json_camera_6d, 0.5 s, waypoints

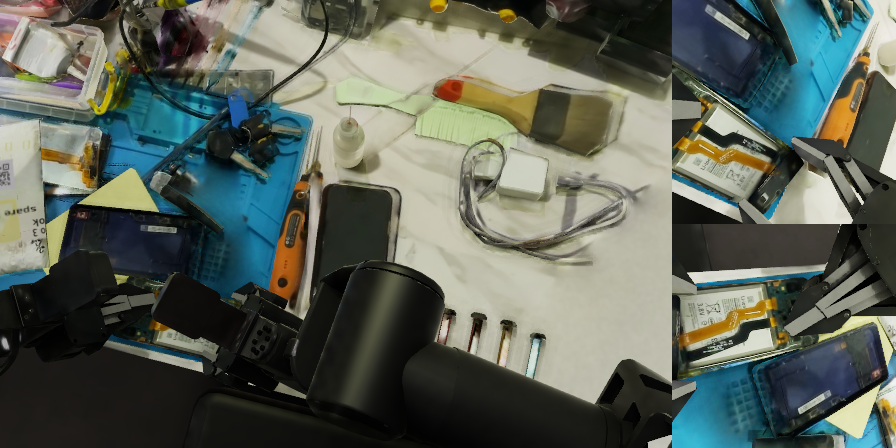R -118 116 830, -45 -2 89, 43 -88 20, 64. L -220 89 834, 54 -3 84, 36 91 -20, 0. Camera 857, 0 -22 -97
{"right": {"position": [-0.118, 0.116, 0.830], "rotation": [-0.784, -0.475, -0.399, 0.431, -0.880, 0.199], "gripper": 0.064}, "left": {"position": [-0.220, 0.089, 0.834], "rotation": [0.758, -0.413, -0.505, 0.360, 0.910, -0.205], "gripper": 0.000}}

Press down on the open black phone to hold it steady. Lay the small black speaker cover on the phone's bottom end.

{"right": {"position": [-0.120, 0.117, 0.830], "rotation": [-0.780, -0.476, -0.405, 0.431, -0.879, 0.202], "gripper": 0.056}, "left": {"position": [-0.223, 0.092, 0.837], "rotation": [0.760, -0.419, -0.497, 0.363, 0.908, -0.209], "gripper": 0.000}}
